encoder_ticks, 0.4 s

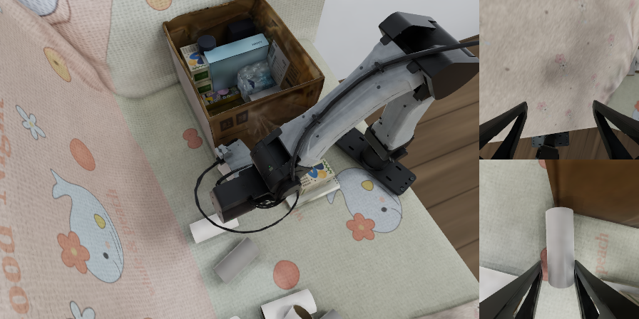R joints -15 103 63 -46 24 78, 293 -463 31, -5 -42 -91, -100 7 2, 47. L joints -17 77 98 -84 -7 -14, 272 249 304, 47 -1 -88, -2 -100 0, 98. Camera 474 -280 671, -31 -33 -89, -74 67 1
1873,3221,2767,1527,2325,2932,47,1855,2923,3164,1093,1965,1888,98

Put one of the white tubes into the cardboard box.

1861,3222,2747,1557,2325,2918,38,1855,2923,3164,1093,1965,1888,98
